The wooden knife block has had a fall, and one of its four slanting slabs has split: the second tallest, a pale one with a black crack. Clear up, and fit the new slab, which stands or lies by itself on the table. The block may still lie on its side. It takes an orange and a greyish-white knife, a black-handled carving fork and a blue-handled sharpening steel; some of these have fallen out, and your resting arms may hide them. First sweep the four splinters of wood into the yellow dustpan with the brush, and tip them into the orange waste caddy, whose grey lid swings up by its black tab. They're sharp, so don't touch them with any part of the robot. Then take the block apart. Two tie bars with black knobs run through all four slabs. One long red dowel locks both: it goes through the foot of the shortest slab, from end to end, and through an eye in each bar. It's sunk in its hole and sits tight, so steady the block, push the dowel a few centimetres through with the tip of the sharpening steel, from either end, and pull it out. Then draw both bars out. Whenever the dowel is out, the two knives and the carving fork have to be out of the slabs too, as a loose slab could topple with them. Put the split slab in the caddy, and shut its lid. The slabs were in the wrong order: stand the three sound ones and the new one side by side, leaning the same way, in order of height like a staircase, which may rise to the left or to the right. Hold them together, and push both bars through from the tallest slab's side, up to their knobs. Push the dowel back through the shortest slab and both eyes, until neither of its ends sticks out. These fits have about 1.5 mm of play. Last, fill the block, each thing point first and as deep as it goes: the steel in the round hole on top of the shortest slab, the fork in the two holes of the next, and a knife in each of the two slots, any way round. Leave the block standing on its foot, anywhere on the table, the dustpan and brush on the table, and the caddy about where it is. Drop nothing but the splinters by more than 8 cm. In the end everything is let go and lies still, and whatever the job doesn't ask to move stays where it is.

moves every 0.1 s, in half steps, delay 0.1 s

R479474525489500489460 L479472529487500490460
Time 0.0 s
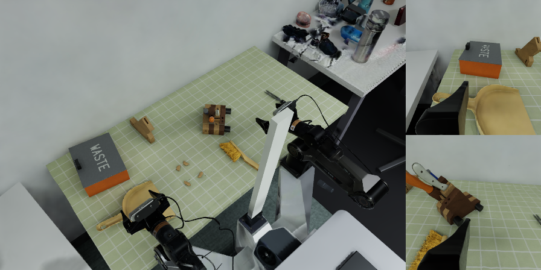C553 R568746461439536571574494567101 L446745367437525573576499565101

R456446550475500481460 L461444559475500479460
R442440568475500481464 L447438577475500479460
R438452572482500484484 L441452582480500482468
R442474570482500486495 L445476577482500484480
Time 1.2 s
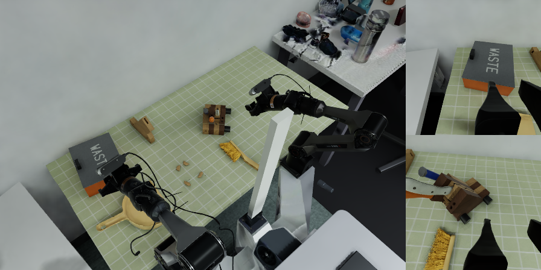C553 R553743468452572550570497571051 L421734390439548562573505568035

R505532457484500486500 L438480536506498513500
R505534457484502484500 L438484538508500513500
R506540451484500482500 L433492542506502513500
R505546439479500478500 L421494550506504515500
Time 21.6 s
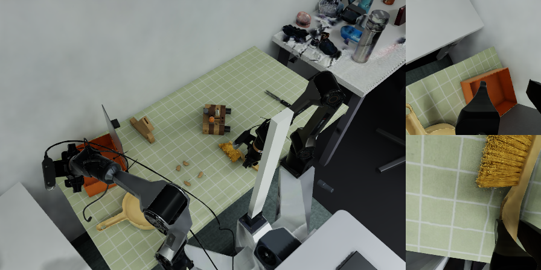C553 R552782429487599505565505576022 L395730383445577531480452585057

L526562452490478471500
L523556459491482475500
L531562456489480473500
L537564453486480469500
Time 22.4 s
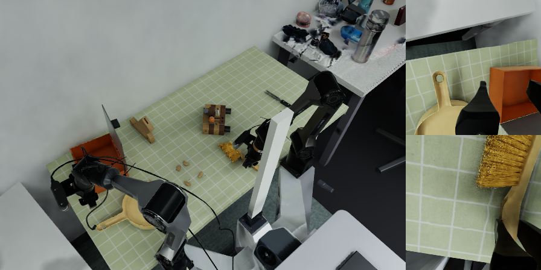C553 R552782429487599505565505576022 L407747371466593514451469581057

L554564461484488470500
L558564465484490468500
L560562466484492468500
L545544474489496477500
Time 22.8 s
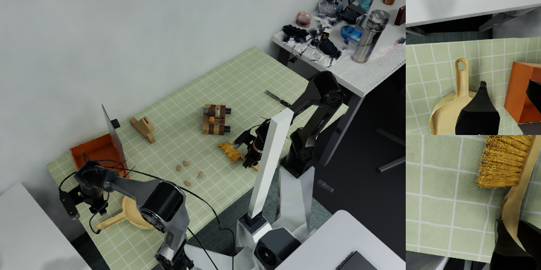C553 R552782429487599505565505576022 L414755367478597507443482580057

L540536479490498481500
L538534483492500483500
L540534485492500483500
L539532489492502483500
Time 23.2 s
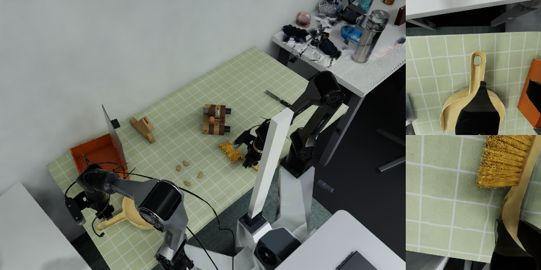C553 R552782429487599505565505576022 L419760364486599503441490580057

L535526492494502485500
L531522492494502487500
L529520490494502487500
L527520491495502489500
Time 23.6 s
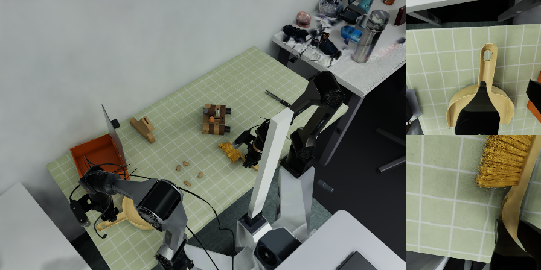C553 R552782429487599505565505576022 L423763364492600501441494580057

L527520493495502489500
L527520493495502489500
L521514493497502490500
L517510494497500492500
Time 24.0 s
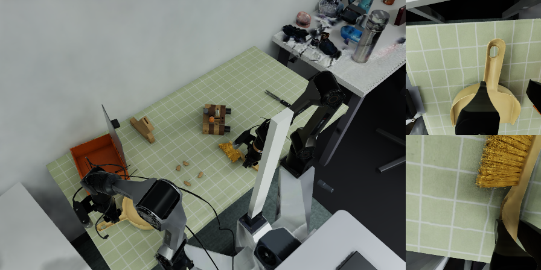C553 R552782429487599505565505576022 L425764363495600499441497581057

L513508494497500492500
L513508494497500494500
L513508494497502494500
L511506495497502494500
L511506495497502494500
L511506495497500494500
L511506495497500494500
L511506495497500494500
L511506495497502494500
L511506495497502494500
L511506495497502494500
L511506495
L511506495
L509506495
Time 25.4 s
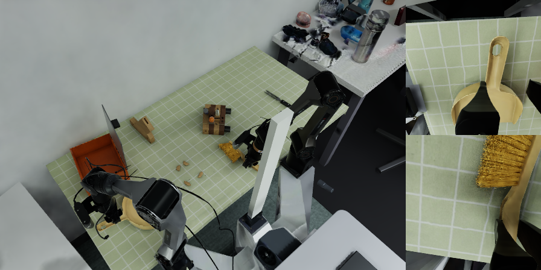C553 R552782429487599505565505576022 L426765363497600499441499581057

L506504497
L504502498
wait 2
L504522498
L504536498
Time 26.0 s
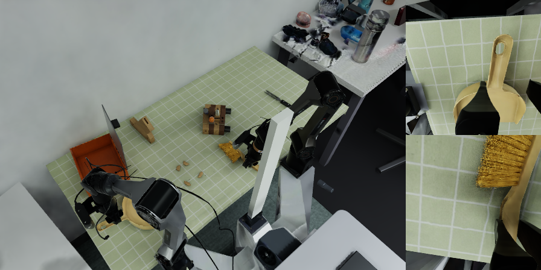C553 R552782429487599505565505576022 L427766362498600498441501581057

L502536498
L494532503
L493528505
L493528505
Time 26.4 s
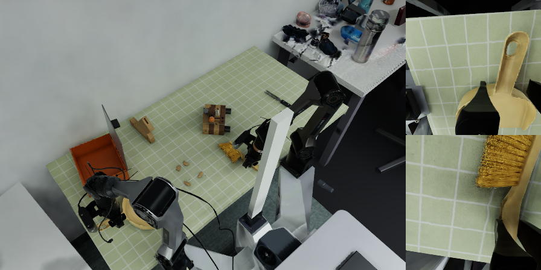C553 R552782429487599505565505576022 L429772361500600497441503581057

L495520505
L495516505
L495516505
L494518503
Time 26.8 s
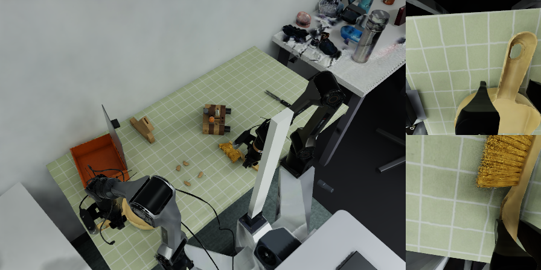C553 R552782429487599505565505576022 L429774361500600497441503581057

L494518503
L495518505
L495512505
L495506505
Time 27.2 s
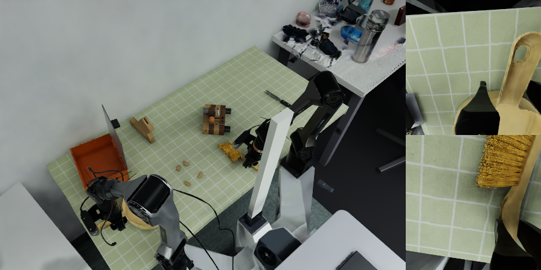C553 R552782429487599505565505576022 L429777361500600497441503581057

L496502502
L496502502
L496502502
L495500505
L495500505
L495500505
L495500505
L495500505
L495500505
L496500502
hold
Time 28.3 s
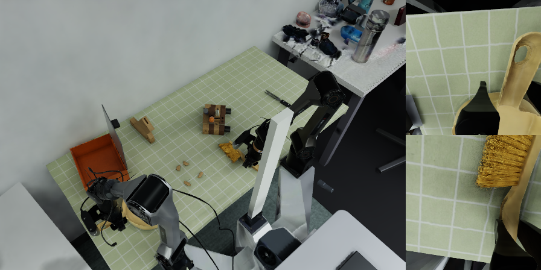C553 R552782429487599505565505576022 L428778362500600497441502581057

hold
hold
hold
L500500500498500500460
L500500500498500500460
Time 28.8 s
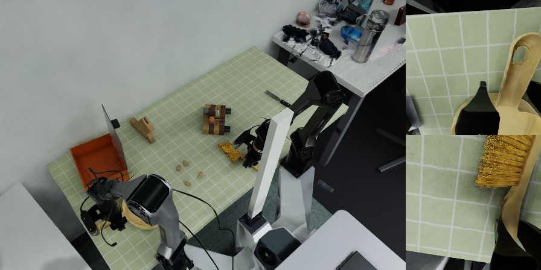C553 R552782429487599505565505576022 L428778362499600498441501581050

L500500500498500500474
L500500498498500500490
L498500498498500500490
L498500498500500500490
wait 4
L511482525496500502490
L522464550495500505490
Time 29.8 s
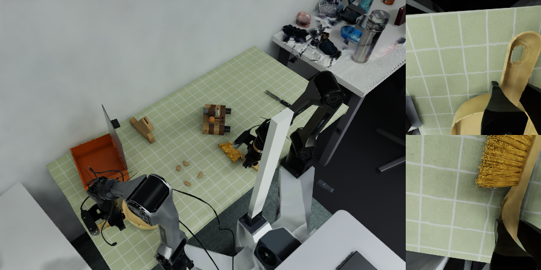C553 R552782429487599505565505576022 L428778362499600498442501581028

L529460571495498509490
L529462571495496511490
L526468565495496511490
L518474550497496508490
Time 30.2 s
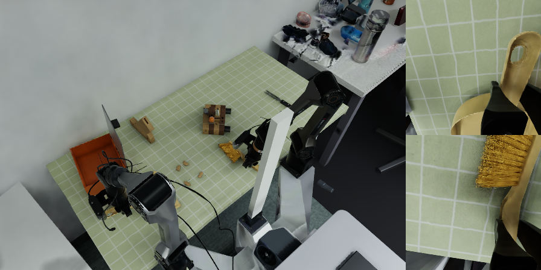C553 R552782429487599505565505576022 L433774373496600495443501582028

L515484540497496506490
L514494533495496505490
L512498529495498505490
L509498523497498504490
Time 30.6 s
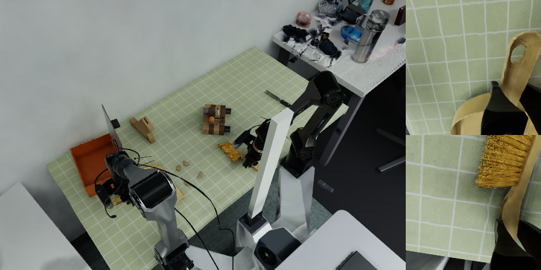C553 R552782429487599505565505576022 L436772381493600494442501581028

L506498519497498504490
L503496512
L499500506
L498506502
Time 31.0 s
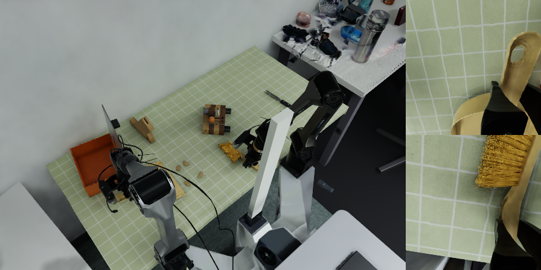C553 R552782429487599505565505576022 L438773384492599493441501581028

L498510500
L496512502
L498508500
L498506498
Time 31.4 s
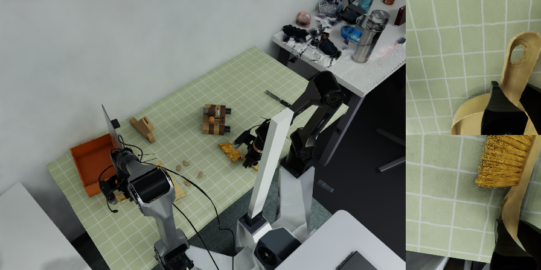C553 R552782429487599505565505576022 L438774384492599492441501581028

L500504498
L500504498
L500504498
L500504498
L500504498
L500502496
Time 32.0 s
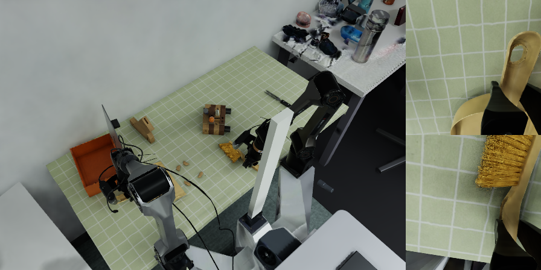C553 R552782429487599505565505576022 L438774384491599492441501581028

hold
hold
hold
R498472500 L500502498
R496444498
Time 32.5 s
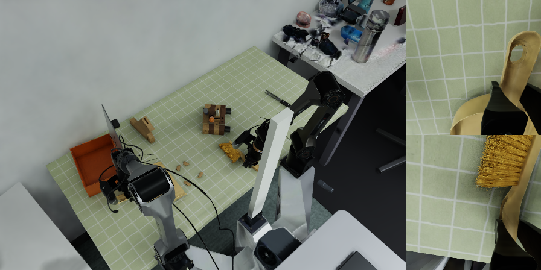C553 R552782429487599505564505576022 L437774384491599492441501581028

R468450488
R445472475
R425492465
R442498473
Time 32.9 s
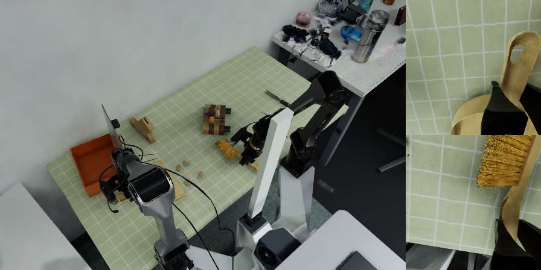C553 R545776426488599505564504577022 L437775384491599492441501581028

R443500475
R434502472
R419504466
R441502477
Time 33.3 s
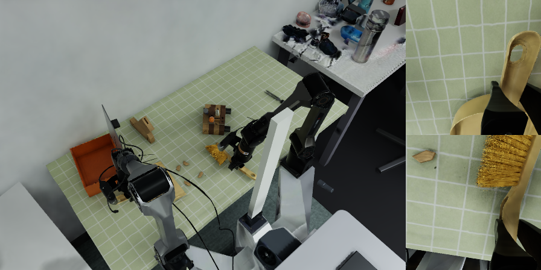C553 R537777422488599505565504576022 L437775384491599492441501581028

R458504485
R469506490
R475520491
R481532492
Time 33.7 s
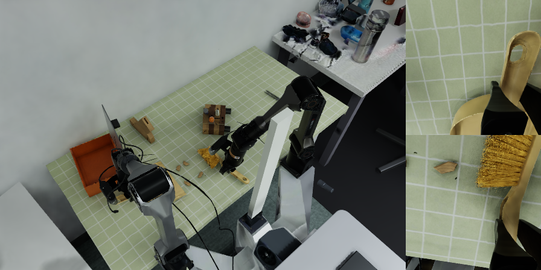C553 R530779419488599505565504576022 L437775384491599492441501581028

R485532494
R487528494
R485516492 L500500500
R482512488 L500502500
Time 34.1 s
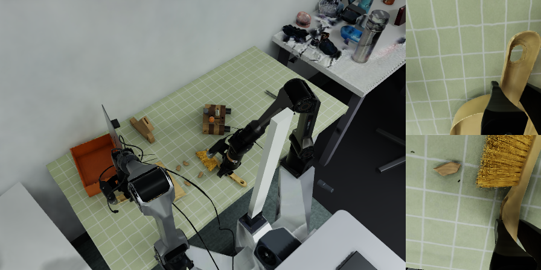C553 R528782419488599506565504576022 L437775384491599492441501581028

R469512478
R462512470
R457510465498498500490
R500500500500500500490 L500500500
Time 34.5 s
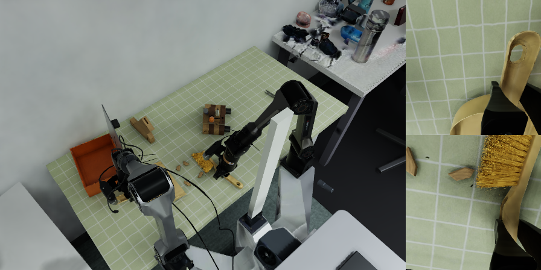C553 R524782417487599506564504576022 L437775384491599492441501581028

R500500500
R510502503
R506502501
R506502503
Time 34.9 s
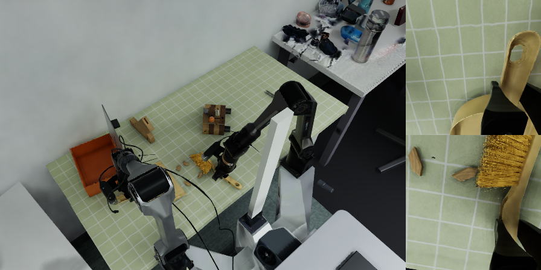C553 R523782416486599505564505577022 L437775384491599492441501581028

R506502503
R506502503 L500500500
R506502503
R506502503
R504502503
R504502502
R504502502
R504502502
R504502502
R504502502
R504502502
hold
R502500502
R500500500
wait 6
R491500493
R482502486
R475502479
R471504473
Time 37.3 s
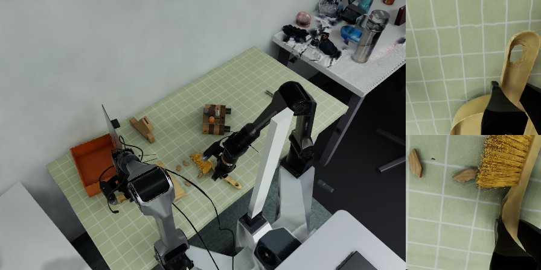C553 R523782416487599506565504576022 L437775384491599492441501581028

R464504468
R459502465
R457502463
R500500500500500500490
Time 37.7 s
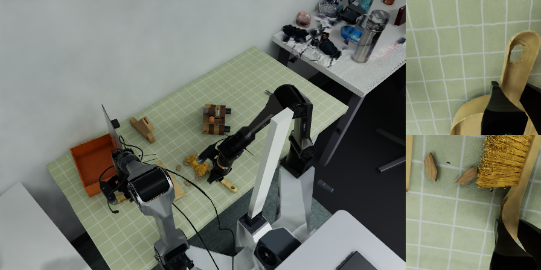C553 R519782413488599507565502576022 L437775384491599492441501581028

R500500500
R506502503
hold
hold
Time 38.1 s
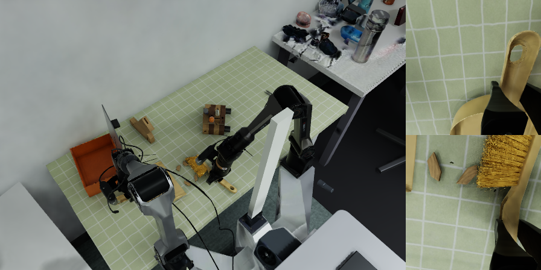C553 R518782412487599507565503576022 L437775384491599492441501581028

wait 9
R500500500
hold
hold
hold
hold
hold
hold
R495500495498500500490
R493500489496498502490
R486500484
R479500480
R475500479
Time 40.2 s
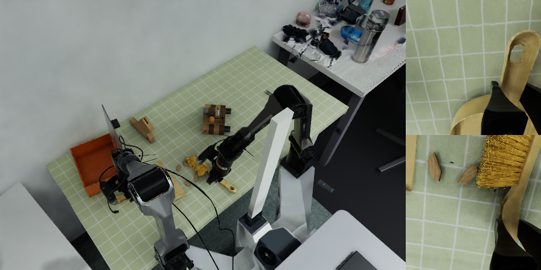C553 R518782412487599507565503576022 L437775384491599492441501581028

R471500475
R469498474
R466498472 L500502500
R466498472
